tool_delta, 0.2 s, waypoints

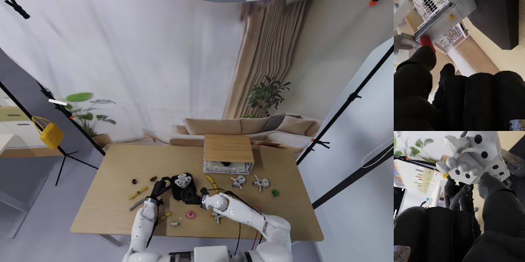R -55 1118 495, -32 48 82, 94 7 32, 23, tips 2 -129 206, 11 -155 198, -20 -127 106, -7 -125 94, 13 -116 90. L -164 1159 564, 95 -4 31, -31 1 95, 22, tips -14 138 205, 3 163 199, -19 130 105, -5 128 94, 12 123 87. Camera 1270, 1 74 67, 100 -1 0

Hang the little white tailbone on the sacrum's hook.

R501499498500500500504t500500500i500500500 L502499497500500500502t500500500i500500500
